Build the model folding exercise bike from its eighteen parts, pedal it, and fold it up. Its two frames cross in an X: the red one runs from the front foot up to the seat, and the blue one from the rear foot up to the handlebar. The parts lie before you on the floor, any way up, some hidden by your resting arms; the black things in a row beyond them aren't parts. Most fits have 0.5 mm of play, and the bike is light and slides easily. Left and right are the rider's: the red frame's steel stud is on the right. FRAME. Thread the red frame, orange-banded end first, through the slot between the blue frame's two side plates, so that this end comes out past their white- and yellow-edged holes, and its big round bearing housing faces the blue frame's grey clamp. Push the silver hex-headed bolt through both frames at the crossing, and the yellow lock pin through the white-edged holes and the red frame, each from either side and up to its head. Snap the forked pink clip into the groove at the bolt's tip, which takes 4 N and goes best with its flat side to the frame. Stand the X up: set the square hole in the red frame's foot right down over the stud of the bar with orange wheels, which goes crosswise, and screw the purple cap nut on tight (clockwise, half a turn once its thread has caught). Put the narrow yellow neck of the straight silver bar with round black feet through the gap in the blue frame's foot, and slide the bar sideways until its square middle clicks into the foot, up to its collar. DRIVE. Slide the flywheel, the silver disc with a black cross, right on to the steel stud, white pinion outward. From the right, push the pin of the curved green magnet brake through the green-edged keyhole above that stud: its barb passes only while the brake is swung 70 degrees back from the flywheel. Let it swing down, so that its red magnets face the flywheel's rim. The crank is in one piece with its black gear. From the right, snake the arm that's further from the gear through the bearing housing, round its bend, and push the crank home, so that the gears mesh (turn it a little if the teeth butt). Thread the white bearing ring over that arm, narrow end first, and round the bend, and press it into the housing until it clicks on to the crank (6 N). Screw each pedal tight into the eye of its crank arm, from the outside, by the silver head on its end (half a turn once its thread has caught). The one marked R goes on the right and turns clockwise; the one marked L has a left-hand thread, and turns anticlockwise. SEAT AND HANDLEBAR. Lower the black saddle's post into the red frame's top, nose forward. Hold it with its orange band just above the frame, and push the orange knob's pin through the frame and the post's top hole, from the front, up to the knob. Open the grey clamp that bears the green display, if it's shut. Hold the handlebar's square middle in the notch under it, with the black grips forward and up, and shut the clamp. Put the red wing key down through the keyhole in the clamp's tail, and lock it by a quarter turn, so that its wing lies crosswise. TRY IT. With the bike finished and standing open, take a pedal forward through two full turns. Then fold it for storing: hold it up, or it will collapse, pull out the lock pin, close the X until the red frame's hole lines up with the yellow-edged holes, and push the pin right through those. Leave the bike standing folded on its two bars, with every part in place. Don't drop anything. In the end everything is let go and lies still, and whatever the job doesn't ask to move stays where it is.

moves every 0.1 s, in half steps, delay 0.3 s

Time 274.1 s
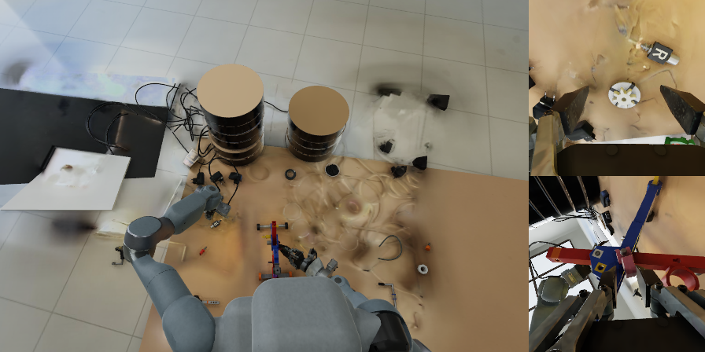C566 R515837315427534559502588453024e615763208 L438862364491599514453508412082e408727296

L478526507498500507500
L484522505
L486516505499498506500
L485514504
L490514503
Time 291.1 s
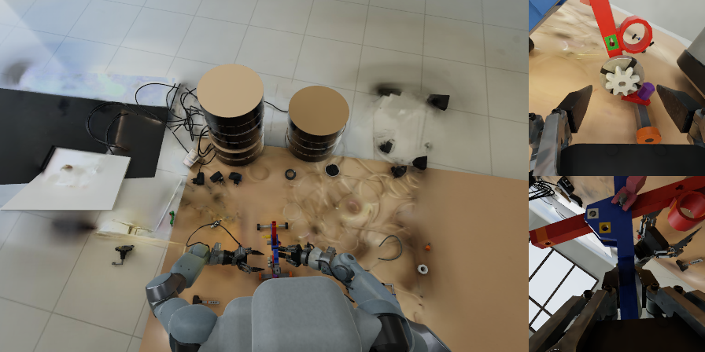C566 R507826308412540527504561421018e621762218 L500862300597524493503463407075e415767257

L450494520495482514488
L448496527495478516500e452466463
L453496518498484514500
L456494521498484514500
L448496527495478516500
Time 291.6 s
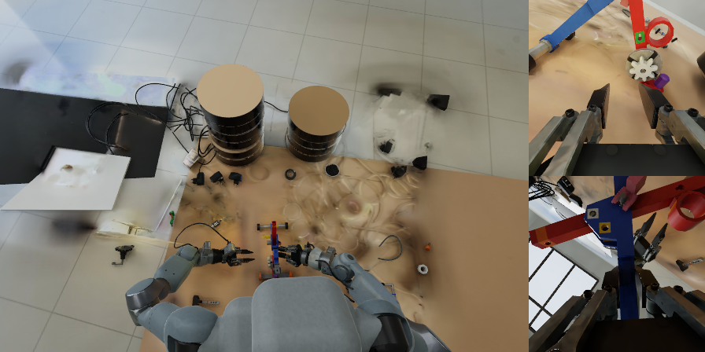C566 R507826308412540527504561421018e621762218 L486862308593537509523462410034e403760252

L451494522497482512500
L456494521497484512500
L448498527496478518500
L452496523496482515500
L456494518495484514500
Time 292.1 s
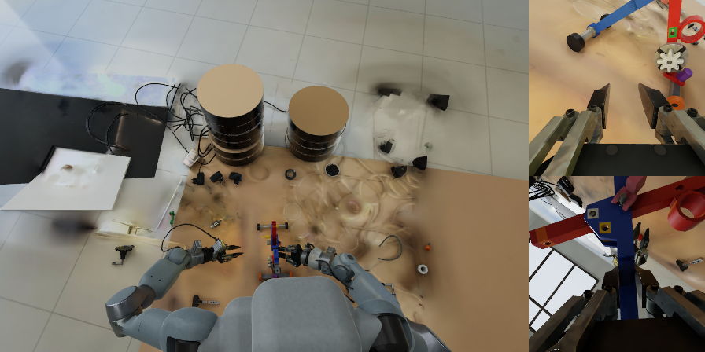C566 R507826308412540527504561421018e621762218 L472862314584550522543464417034e394751245

L448496527496478518500
L452496523496482515500
L457494520497484512500
L445496526496478518500
L451496522496482515500
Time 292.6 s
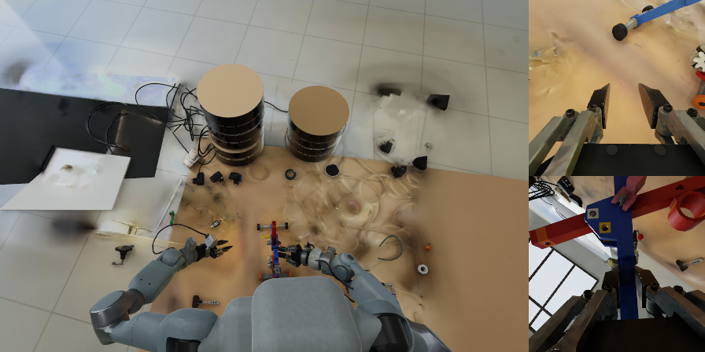C566 R507826308412540527504561421018e621762218 L458862322569563535563469429034e388743241

L458494521497484512500
L445498526496478518500
L451498524496482515500
L457496522495484514500
L442498529496480518500
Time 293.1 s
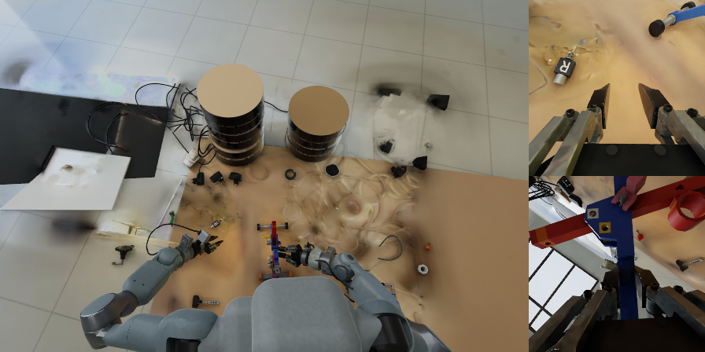C566 R507826308412540527504561421018e621762218 L444862328553573543579477443034e385738239

L452492529499484516500
L453494528498482514500
L443496530496478518500
L453494528496482515500
L454492529498482514500
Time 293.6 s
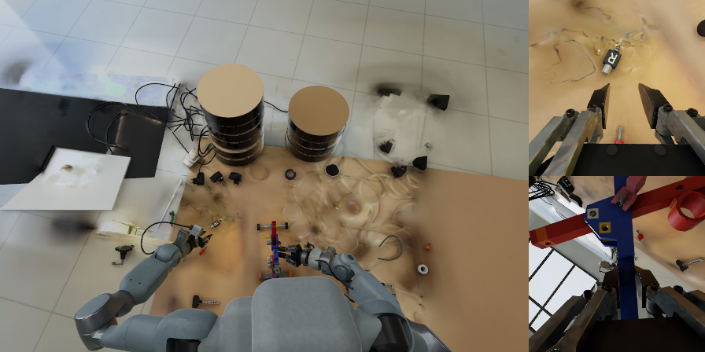C566 R507826308412540527504561421018e621762218 L431862334534581548590488458034e383736239

L443496530496478518500
L458494527498484514500
L458494531498484514500
L443498530496478518500
L454494529498482514500
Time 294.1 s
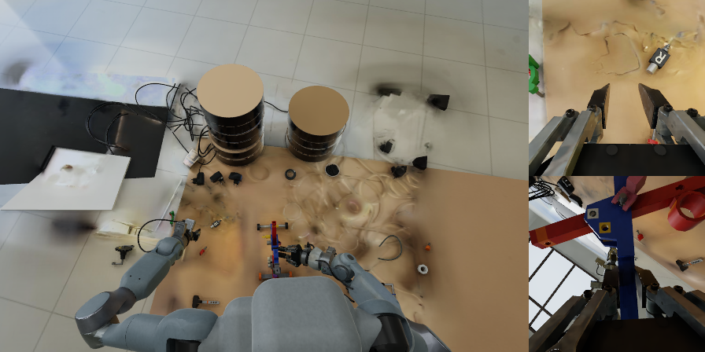C566 R507826308412540527504561421018e621762218 L416862341511587549597501476034e384736240

L452496529496482515500
L441498532496476518500
L453496530498482514500e510510530
L452496529496482515500e510506537
L442498529496480518500
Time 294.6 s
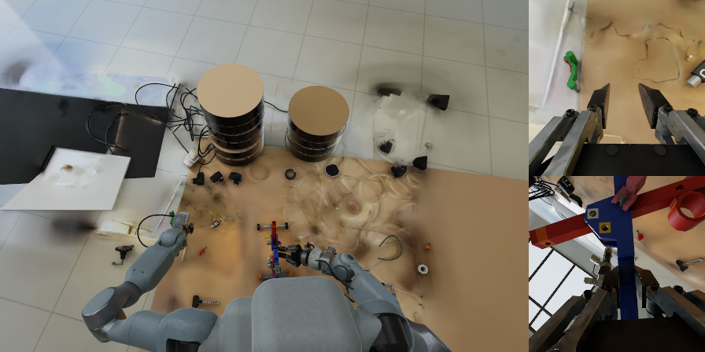C566 R507826308412540526504561421018e621762218 L403862347490588546599515493034e386740244

L452498529498482514500
L463510520497488510500
L473516518499494506500
L478518514501496504500e509500528
L480516510e504494529
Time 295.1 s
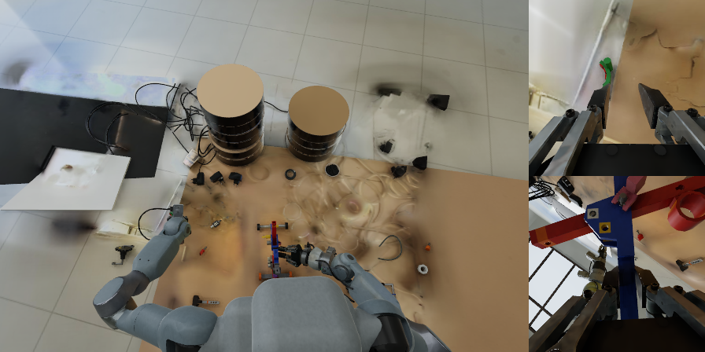C566 R507826308412540526504561421018e621762218 L391862354472587540596527508034e390745252

L483510510498498504500
L487508510
L490510507500498503500
L488510504
L489510506500498503500e504496519
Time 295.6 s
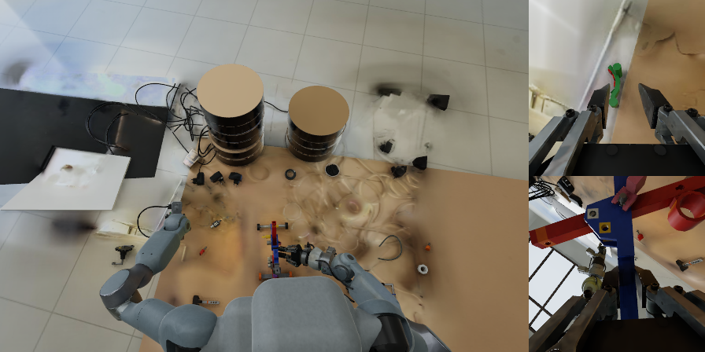C566 R507826308412540526504561421018e621762218 L386865357468587538595530511034e393746257

L490506507e503492520
L495500506
hold
hold
hold
